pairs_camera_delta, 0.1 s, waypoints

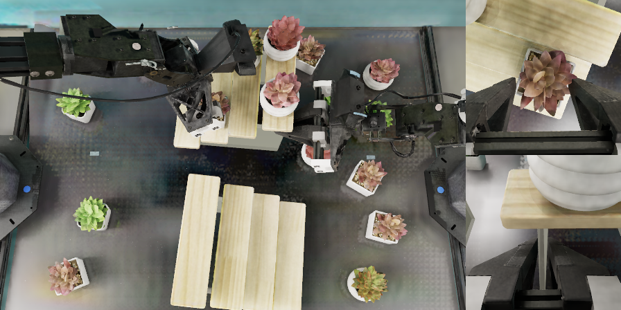R 84 -49 735, -93 3 37, 8 -95 29, 7. L -39 -93 720, 33 18 93, 27 92 -27, 50. Camera 811, 2 -29 -96

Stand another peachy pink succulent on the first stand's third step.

R: position x=-1 y=+1 z=+0 rotation rx=+0.2 ry=+0.2 rz=+0.1 grip=-7 | L: position x=-19 y=+1 z=-32 rotation rx=-0.1 ry=+0.3 rz=+0.9 grip=+1
